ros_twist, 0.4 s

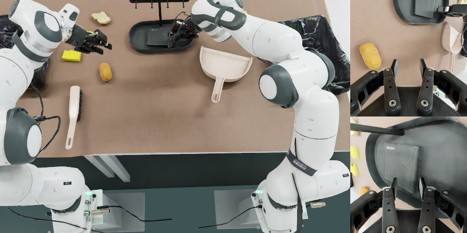R 672 -6 43, 8 69 -72, 3 -72 -69, 42. L 523 259 171, 10 -61 -79, 2 -79 61, 47. Camera -143 7 1163, 36 -1 -93, -2 -100 1

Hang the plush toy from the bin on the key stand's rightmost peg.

right_twist: {linear: {x: -0.076, y: -0.089, z: 0.104}, angular: {x: -0.12, y: -0.11, z: -0.03}}
right_gripper: {position: 0.042}
left_twist: {linear: {x: 0.000, y: 0.000, z: 0.000}, angular: {x: 0.00, y: 0.00, z: 0.00}}
left_gripper: {position: 0.046}
